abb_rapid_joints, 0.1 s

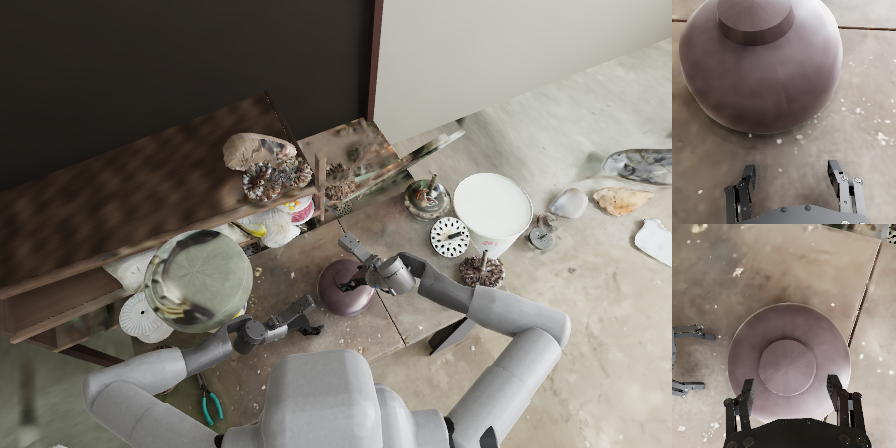R joints 75 52 -88 -111 104 49 -27, 438 -74 132, 35 38 -85, 67 -74 -5, 72. L joints -61 58 103 -114 -61 17 3, 359 51 22, 36 -64 -68, -87 -48 0, 72. Camera 16 -21 1210, 49 -2 -87, -7 -100 -2
T_ROB_R: MoveAbsJ [75.3,52.2,-88.3,-110.6,104.0,49.1,-26.5], vmax, fine, tool0;
T_ROB_R: g_MoveTo 72.4;
T_ROB_L: MoveAbsJ [-61.2,57.6,102.7,-113.9,-61.1,17.0,3.4], vmax, fine, tool0;
T_ROB_L: g_MoveTo 72.4;

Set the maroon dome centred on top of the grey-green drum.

T_ROB_R: MoveAbsJ [75.0,57.0,-88.9,-108.1,102.7,42.7,-18.1], vmax, fine, tool0;
T_ROB_L: g_MoveTo 72.3;
